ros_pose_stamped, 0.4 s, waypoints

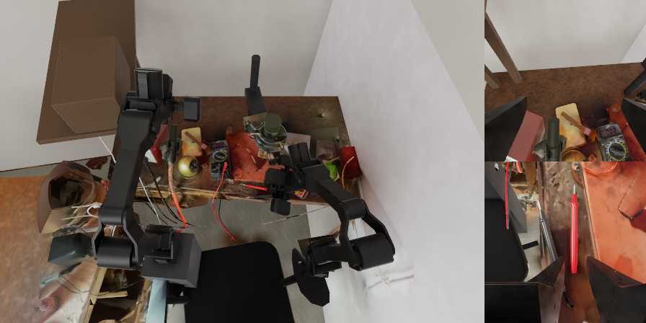R 233 -83 44, 18 47 -86, 98 -11 14, 20. L 358 227 299, 78 -1 -63, -1 -100 0, 86. Camera -158 6 949, 47 2 -88, 8 -100 2
right_pose: {position: {x: 0.2333, y: -0.0829, z: 0.0440}, orientation: {x: -0.707, y: -0.657, z: -0.234, w: 0.116}}
right_gripper: {position: 0.0202}
left_pose: {position: {x: 0.3579, y: 0.2273, z: 0.2986}, orientation: {x: 0.903, y: -0.007, z: 0.430, w: 0.002}}
left_gripper: {position: 0.0859}

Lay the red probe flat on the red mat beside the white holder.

right_pose: {position: {x: 0.2409, y: -0.0658, z: 0.0141}, orientation: {x: -0.705, y: -0.659, z: -0.234, w: 0.116}}
left_pose: {position: {x: 0.3579, y: 0.2273, z: 0.2985}, orientation: {x: 0.903, y: -0.007, z: 0.430, w: 0.001}}
